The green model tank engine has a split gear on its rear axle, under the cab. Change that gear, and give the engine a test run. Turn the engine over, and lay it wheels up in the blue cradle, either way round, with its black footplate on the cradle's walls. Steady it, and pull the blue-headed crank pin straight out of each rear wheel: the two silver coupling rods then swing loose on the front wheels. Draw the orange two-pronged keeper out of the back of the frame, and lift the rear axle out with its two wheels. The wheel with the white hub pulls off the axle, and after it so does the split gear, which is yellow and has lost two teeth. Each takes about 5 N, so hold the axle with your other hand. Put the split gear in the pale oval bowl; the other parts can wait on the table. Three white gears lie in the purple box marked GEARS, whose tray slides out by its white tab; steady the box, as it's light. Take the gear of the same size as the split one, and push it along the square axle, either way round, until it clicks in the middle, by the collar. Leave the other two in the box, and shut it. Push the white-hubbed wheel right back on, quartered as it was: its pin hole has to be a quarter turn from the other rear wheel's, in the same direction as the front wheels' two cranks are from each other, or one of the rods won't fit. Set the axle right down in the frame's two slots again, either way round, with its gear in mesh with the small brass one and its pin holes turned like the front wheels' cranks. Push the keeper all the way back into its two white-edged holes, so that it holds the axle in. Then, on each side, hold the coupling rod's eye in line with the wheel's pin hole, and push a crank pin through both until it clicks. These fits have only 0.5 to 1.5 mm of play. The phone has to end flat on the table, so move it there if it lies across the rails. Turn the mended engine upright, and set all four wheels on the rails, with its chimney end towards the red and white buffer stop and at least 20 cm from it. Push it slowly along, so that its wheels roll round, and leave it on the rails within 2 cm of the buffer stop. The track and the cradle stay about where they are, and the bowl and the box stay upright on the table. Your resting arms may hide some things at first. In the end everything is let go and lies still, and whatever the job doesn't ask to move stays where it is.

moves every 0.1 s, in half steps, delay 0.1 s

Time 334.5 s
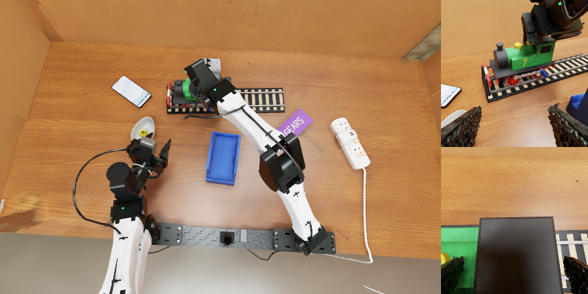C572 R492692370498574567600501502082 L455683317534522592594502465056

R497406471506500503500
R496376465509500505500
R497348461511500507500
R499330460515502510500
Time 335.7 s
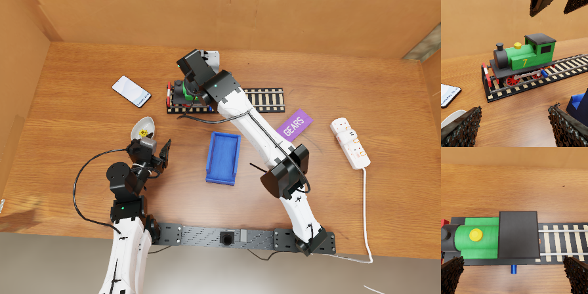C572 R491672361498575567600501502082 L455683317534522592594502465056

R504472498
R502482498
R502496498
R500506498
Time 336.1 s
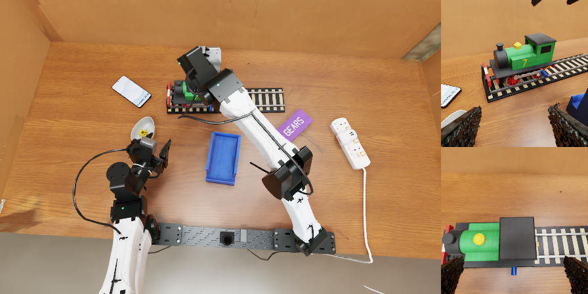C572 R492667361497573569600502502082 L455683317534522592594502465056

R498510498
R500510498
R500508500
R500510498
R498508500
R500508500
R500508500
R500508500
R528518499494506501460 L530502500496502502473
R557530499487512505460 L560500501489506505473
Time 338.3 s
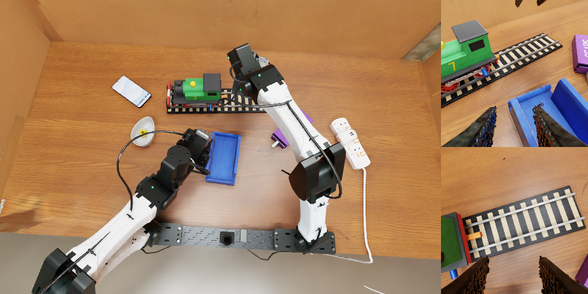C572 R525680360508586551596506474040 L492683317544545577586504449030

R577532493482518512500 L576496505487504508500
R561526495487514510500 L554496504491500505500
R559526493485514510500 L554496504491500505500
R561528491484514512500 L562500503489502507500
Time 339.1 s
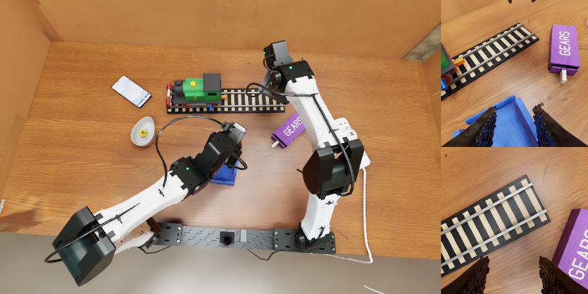C572 R547687360510592537589507456040 L514683318545560567581504442030

R573542495480516512500 L580512502487508508500
R559542497485512510500 L561510499489506507500
R555550497481512510500 L559520499489506507500
R559558497478512512500 L563530499487508508500
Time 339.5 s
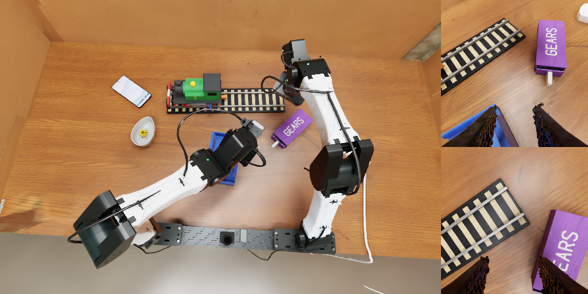C572 R559688359510595531585508447040 L526685318545566560578504438030

R575566499474516513500 L575544499483510510500
R558550507483512510500 L555538495487508507500
R553540508487512510500 L549546494487510505500
R556538507486512512500 L547556494485512506500
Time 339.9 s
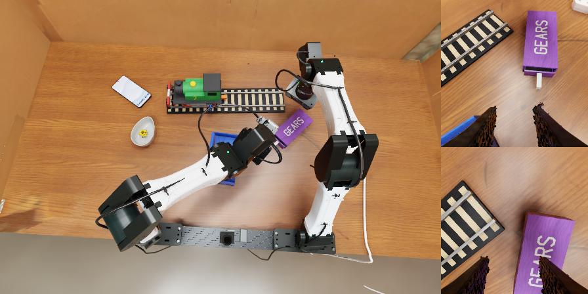C572 R570695357510598519579504439040 L535690319543572554576504435030

R572546507482516514500 L553574494483514510500
R559544509487512510500 L540562489485514508500
R549546510489508511500 L536558488487512507500
R537544509491506511500 L533552492489512505500
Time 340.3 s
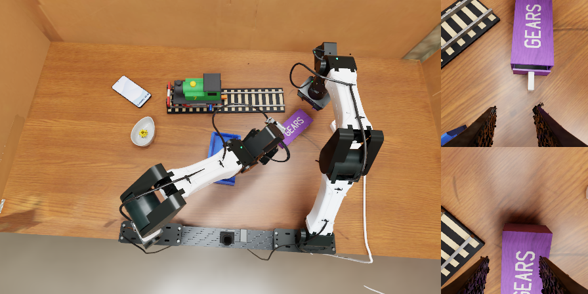C572 R581699357509599512573502431040 L542700320542578547573502432030

R537544509491506511500 L533554494491512507500
R537546507489506509500 L527554491491512507500
R529542508491504509500 L525542491493510505500
R517540510495502507500 L519534492496510503500
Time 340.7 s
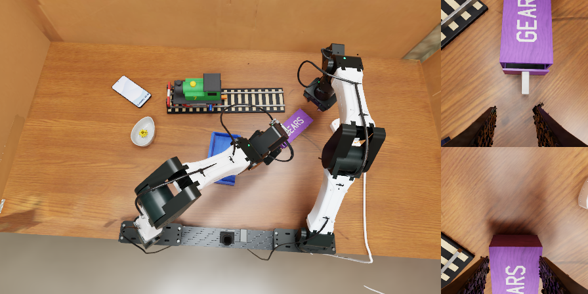C572 R586702357507599508570501428040 L545707320540581543571501430030

R509538509497500508500 L515530494496508502500
R503540506497498508500 L511528495498506502500
R503544506497498508500 L510526497
R504550502495498507500 L510526499
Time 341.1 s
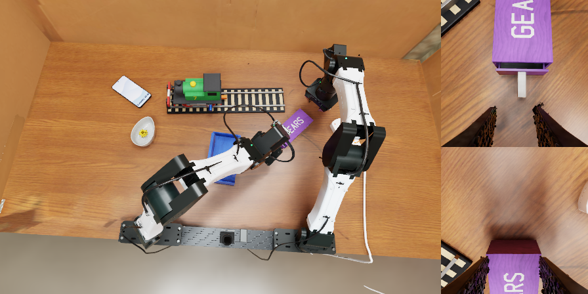C572 R588704358506599508569501427040 L547711321540582541570501429030

R502556496491500507500 L508526501
R503556494491500507500 L506524499
R503552494491500507500 L504518498
R503546492491500507500 L504514497
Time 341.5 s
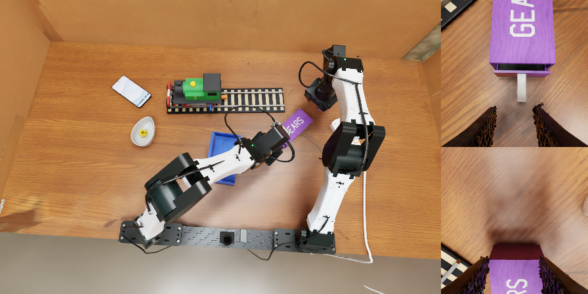C572 R588706359506599509569502427040 L548713321540582541570501429030

R503544492491500507500 L502512496
R503544492491500507500 L504510497
R503542494493500507500 L502512496
R503536494493500505500 L502510496
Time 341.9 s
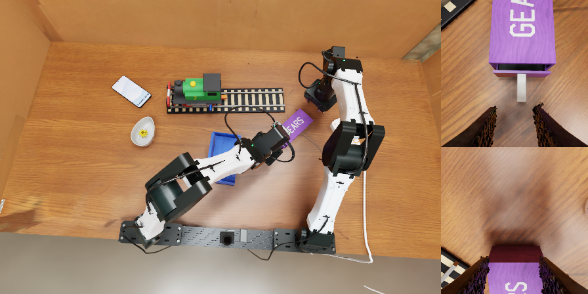C572 R588708358506600508569502427040 L548714321540582541570501429030

R500520496 L502510496
R500506500 L500508496
L500504498
hold
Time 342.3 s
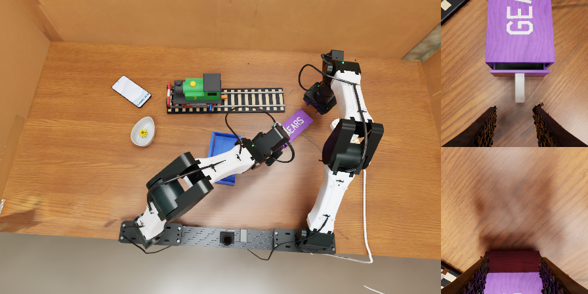C572 R588711358504600505569501427040 L548715321541582540569501428030

hold
R498512502 L502514498
R494526501 L506526497
R493536495 L509538495
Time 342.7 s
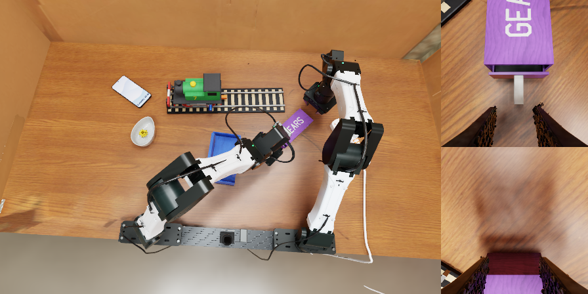C572 R589712358504600506569502427040 L549715321542582540569501427030

R493538493 L507542495
R491534493 L510532503
R489530493 L512520514
R485520490 L522504521
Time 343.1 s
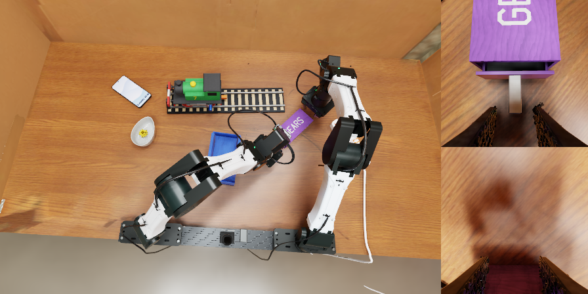C572 R589718358504600506569502427040 L550721321541583539568501427030

R483512490 L523496525
R485502494 L514496516
R486496498 L509500511
R486492498 L507502511
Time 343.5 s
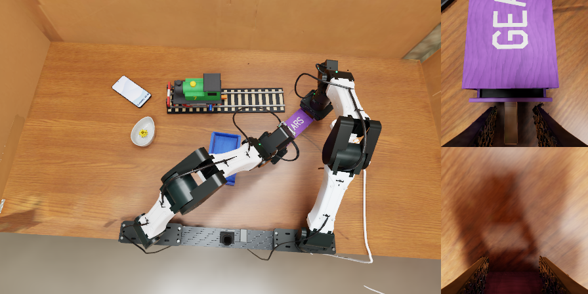C572 R588721356504600504569501427040 L554721324542582540568501427030

R484490496 L508502513
R483490494 L508500513
R481488492 L510498515
R479486487 L512494518
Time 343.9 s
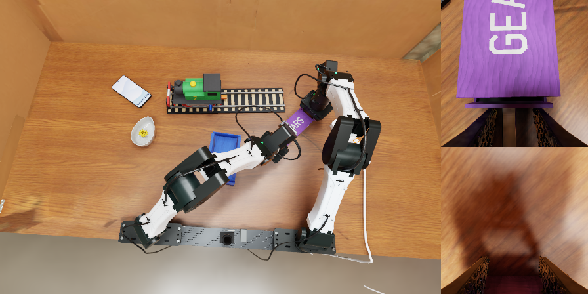C572 R588722357504600505568501427040 L556722325541583539568501427030

R477484487 L512494518
R475484487 L512494520
R477484489 L508492517
R477484489 L508490517
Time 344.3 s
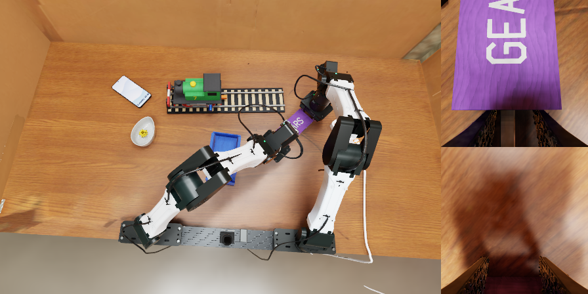C572 R589722356504600506568501427040 L557723326540584538568501427030

R477484491 L508486517
R477484491 L508486517
R477484491 L508486517503498494500
R475484491 L506486517503498494500
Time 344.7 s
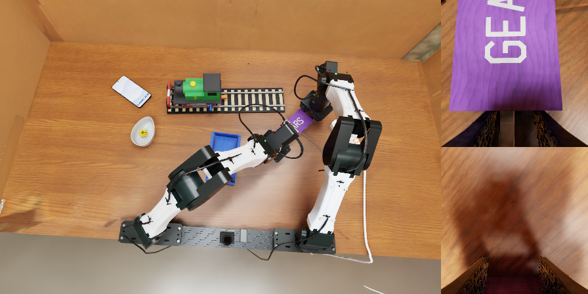C572 R589722356505600506568501427040 L557723326539584537568501427030

R475486493 L504486515503498494500
R474488495 L504486515503498494500
R474490495 L504486515
R476492495 L504488515
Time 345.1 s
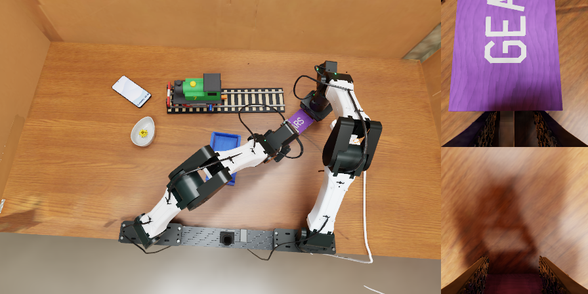C572 R589721356507600507567500426040 L557723326540584537568500426030

R478496495 L505488513
R480502496497498506500 L505488511
R485504494 L505488511
R485504494 L505488509
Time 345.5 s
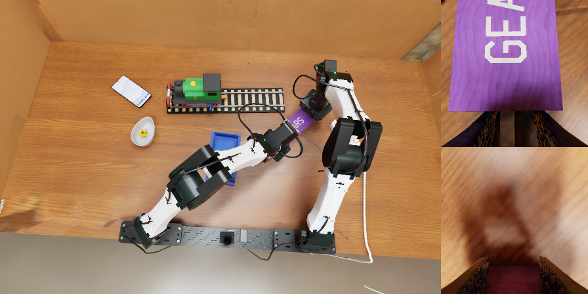C572 R588719356507599508567501426040 L557723326540584537567500426030

R485506494 L505488509
R485506494 L505488509
R485506494 L505488509
R485506494 L505488509
R485506494 L505488509
R485506494 L505488509
R485506494 L505488509
R485506494 L503488510
R488512497498498504514 L497486506502498498524
R492516497498498504514 L492486501502498498524
R494524499498498504508 L486484498504498498512
R500532500 L479484493
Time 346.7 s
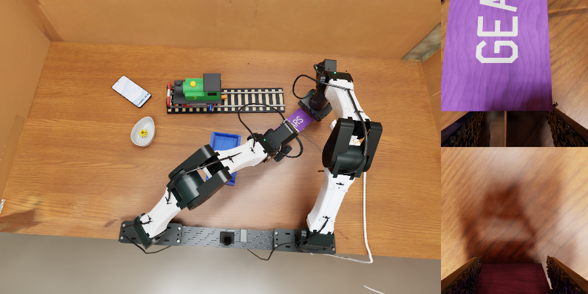C572 R588719356507599508567501426053 L558723326541584536567499426053

R500538500498498502500 L470474484
R502542502 L461462473
R504546500 L452440464
R512546503 L447424457502496502500
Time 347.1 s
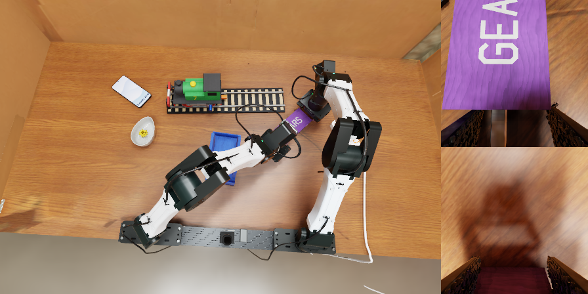C572 R586720356506599509567502426054 L556721325542582538568499426053

R522540505 L443420451
R532534506495500491500 L438432444497496506500
R539526509497502490500 L444472449495498509500
R543502511499502488500 L455506456492498513500
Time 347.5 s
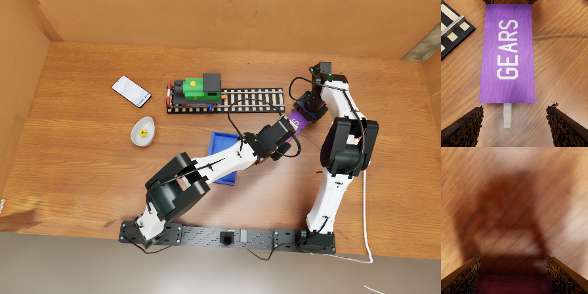C572 R583722355502600507568503427054 L553705323546578541568498427053

R544484515501502488500 L461530459492498515500
R545470524505502489500 L462534461492498515500
R546472534510502487500 L464532463492498513500
R548468538514502488500 L466528464492498513500
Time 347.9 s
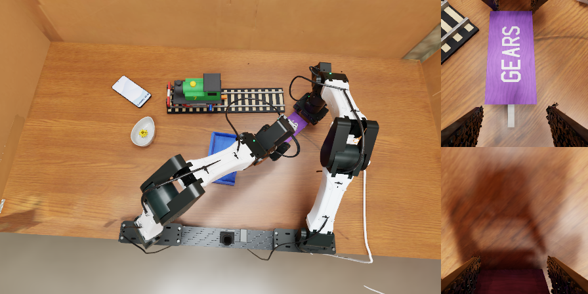C572 R583721352501600501568500427054 L552703323546579541568499427053

R550466538514502486500 L471522470493498511500
R550462538514502486500 L487508478
R552460540514502486500 L495500487
R552460540516502486500 L497500492
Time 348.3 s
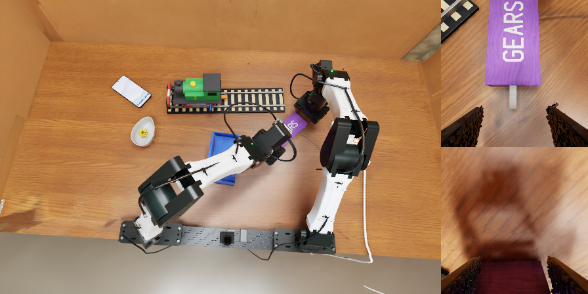C572 R582718352501600500568499427054 L547707319541582539569500428053

R552462540516502486500 L497504496
R550462538514502486500 L498504498
R552462538516502486500
R552470540516502486500
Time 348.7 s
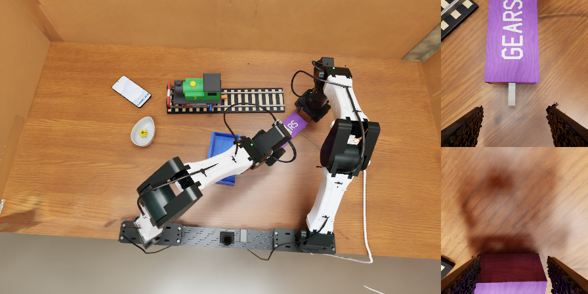C572 R582716352501600500569499427054 L547707319541582539569500428053

R552476536516502486500
R552476536516502486500
R550478536514502486500
R550478534514502486500
R552478536516502486500
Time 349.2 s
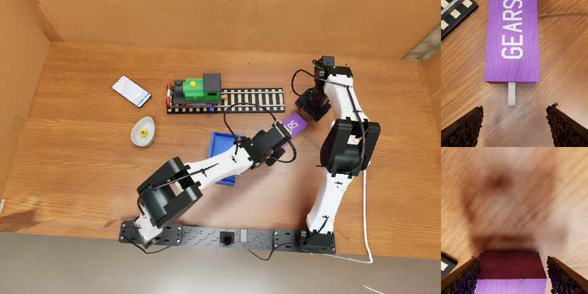C572 R582715353501600500569499427054 L547707319541583539569500428053

R541488525510502487500
R538492517507504489500
R531496510505504491500
R520502504
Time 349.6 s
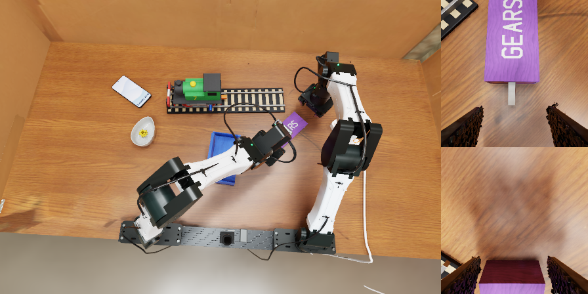C572 R586712357505600506569501428054 L547707319541583539569500428053

R508504501
R502504500
hold
R498504500
